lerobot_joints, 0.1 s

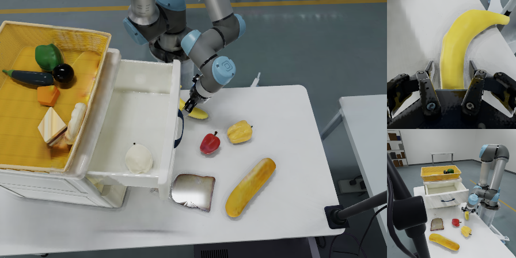R joints 157 -100 -132 -59 76 163, 305 213 25, 8 -42 -90, -99 4 -11, 59. Camera 832 501 967, -42 -21 -88, -43 90 0
{"j1.pos": 156.6, "j2.pos": -100.2, "j3.pos": -131.8, "j4.pos": -59.5, "j5.pos": 76.4, "j6.pos": 162.8, "grip.pos": 68}

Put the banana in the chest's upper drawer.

{"j1.pos": 156.6, "j2.pos": -100.7, "j3.pos": -132.5, "j4.pos": -58.2, "j5.pos": 76.1, "j6.pos": 162.9, "grip.pos": 21}
